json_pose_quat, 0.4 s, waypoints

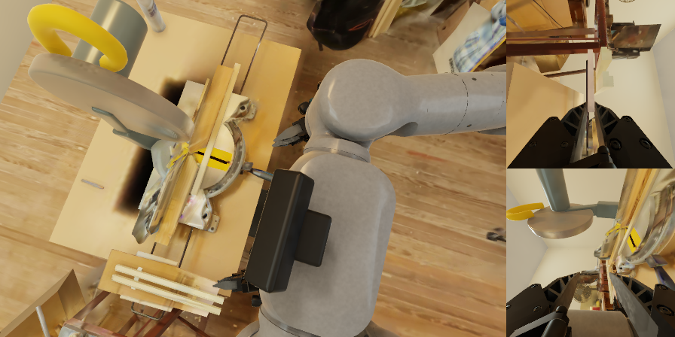R 87 -197 209, 77 64 0, 0 0 -100, 45. L 139 226 66, 91 40 -1, 1 1 100, 9. Camera 96 -8 848, 5 -16 -99, -96 -29 0
{"right": {"position": [0.087, -0.197, 0.209], "rotation": [0.641, -0.640, 0.300, -0.299], "gripper": 0.045}, "left": {"position": [0.139, 0.226, 0.066], "rotation": [0.385, 0.387, 0.595, 0.590], "gripper": 0.009}}

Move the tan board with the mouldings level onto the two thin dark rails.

{"left": {"position": [0.140, 0.226, 0.066], "rotation": [0.385, 0.383, 0.595, 0.592], "gripper": 0.030}}
